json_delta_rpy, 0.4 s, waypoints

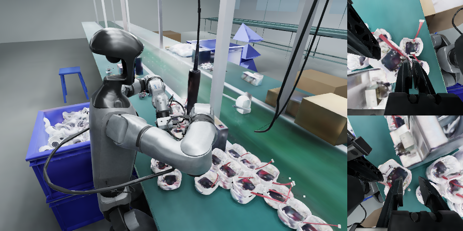R 224 -72 134, 11 51 -85, 89 -43 -14, 32. L 152 -36 120, -6 -56 -83, -97 23 -9, 5. Camera -50 -572 583, 34 80 -50, 92 -39 0

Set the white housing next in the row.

{"right": {"position": {"x": -0.2, "y": 7.4, "z": -15.8}, "rotation": {"roll": 0.1, "pitch": 0.1, "yaw": 0.1}, "grip": 0.41}, "left": {"rotation": {"roll": 0.0, "pitch": 0.1, "yaw": 0.0}, "grip": 0.00}}
